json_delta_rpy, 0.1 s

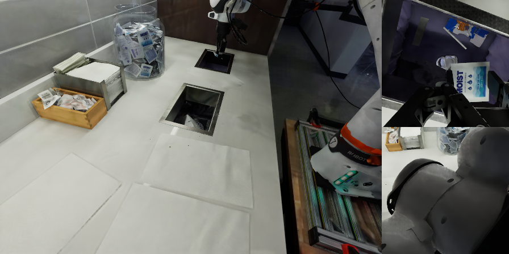R 525 -528 36, -1 0 -100, -38 93 0, 48. Camera 373 508 419, 18 -72 -67, -94 -32 9

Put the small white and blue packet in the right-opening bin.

{"arm": {"position": {"x": 0.3, "y": 0.0, "z": -24.8}, "rotation": {"roll": -0.3, "pitch": 0.1, "yaw": -0.1}, "grip": 0.29}}
